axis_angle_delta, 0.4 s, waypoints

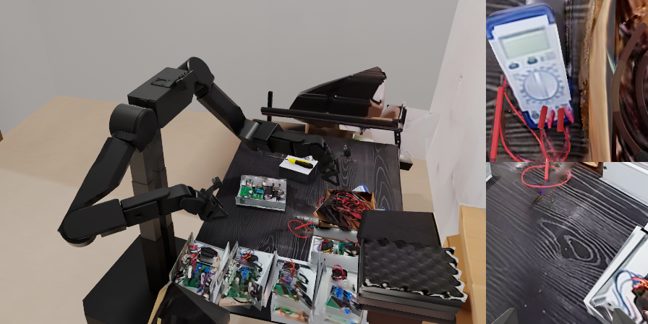R 417 -183 239, 55 56 -62, 71 -70 0, 49. L 718 239 180, 55 13 -83, 23 -97 0, 79. Base. Camera 933 -1241 1244, -32 76 -56, 92 38 0

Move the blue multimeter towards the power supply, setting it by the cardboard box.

right position: 0.0 0.0 0.0; gripper: 5.0
left position: 0.0 0.0 0.0; gripper: 8.0
base: 0.7 0.5 0.0
